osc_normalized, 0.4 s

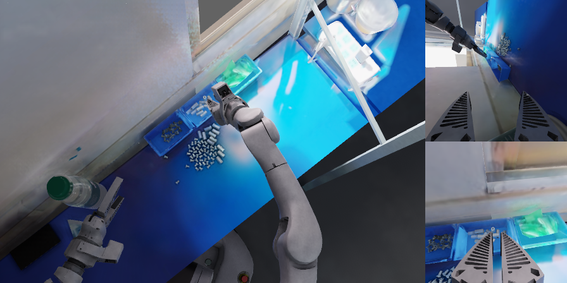R 676 109 79, 33 48 -81, 83 -56 0, 18. L 281 255 150, 93 0 -37, -37 2 -93, 119. Camera 271 -54 1393, 20 8 -98, 38 -93 0

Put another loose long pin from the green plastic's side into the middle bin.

[-0.320, -0.108, 0.365, 0.020, 0.021, -0.592, 0.68, 0.000, 0.000, 0.000, 0.000, 0.000, 0.000, -0.99]
